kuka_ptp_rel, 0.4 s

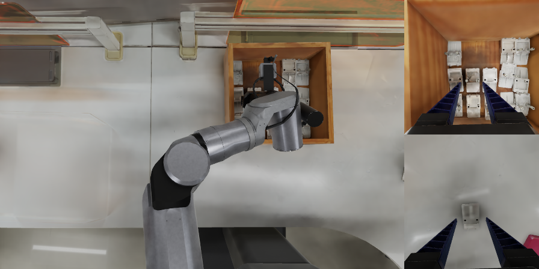R joints -21 -91 57 -89 -88 38 -67, 242 -519 41, 13 -4 -99, -26 -96 0, 71. L joints -77 25 -81 -75 51 68 10, 465 17 81, 40 1 -92, 2 -100 -1, 55. Camera 303 204 952, 5 -2 -100, 0 -100 2

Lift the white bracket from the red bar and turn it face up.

R: PTP_REL {A1 -0.01, A2 2.09, A3 0.44, A4 1.80, A5 1.02, A6 -0.46, A7 -0.11}
R: GRIP(72.2)
L: PTP_REL {A1 -4.26, A2 4.24, A3 3.18, A4 -7.11, A5 4.14, A6 5.82, A7 -0.44}
L: GRIP(64.7)
